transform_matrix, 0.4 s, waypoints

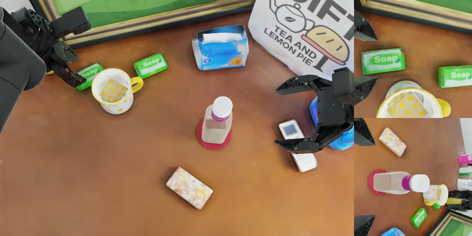R 388 -190 179, 14 75 -65, 98 -17 0, 108. L 580 254 55, 10 -25 -96, -94 -33 -1, 64. Camera 158 19 878, 32 -2 -95, -6 -100 0
right matrix: 0.108 0.985 0.135 0.388 0.637 -0.173 0.751 -0.190 0.764 0.005 -0.646 0.179; gripper: 0.108
left matrix: 0.317 -0.943 0.096 0.580 -0.911 -0.331 -0.246 0.254 0.264 -0.009 -0.964 0.055; gripper: 0.064

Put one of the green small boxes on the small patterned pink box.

right matrix: 0.108 0.985 0.137 0.388 0.637 -0.174 0.751 -0.190 0.763 0.006 -0.646 0.179
left matrix: 0.327 -0.941 0.085 0.579 -0.908 -0.338 -0.247 0.245 0.261 0.003 -0.965 0.016; gripper: 0.055
